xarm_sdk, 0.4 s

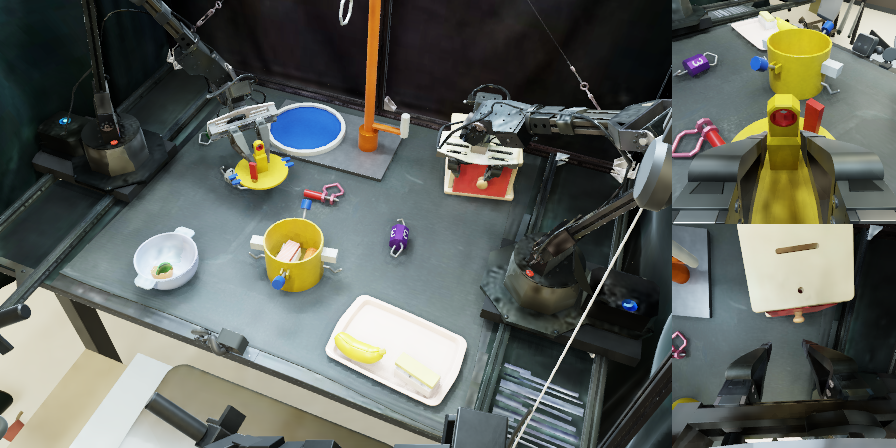R 164 -287 116, 40 6 -92, 13 -99 -1, 45. L 53 132 102, -59 -71 -39, -77 64 0, 24. Camera -772 -386 948, 62 26 -74, 39 -92 0
right.set_servo_cartesian([164.0, -287.3, 116.0, -179.6, -23.6, 7.5])
right.set_gripper_position(614)
left.set_servo_cartesian([53.0, 132.3, 102.5, 179.3, -67.3, -129.2])
left.set_gripper_position(322)

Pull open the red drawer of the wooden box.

right.set_servo_cartesian([192.3, -304.9, 87.9, -179.0, -23.9, 7.4])
right.set_gripper_position(630)
left.set_servo_cartesian([53.2, 132.1, 102.6, 179.4, -67.3, -129.3])
left.set_gripper_position(0)
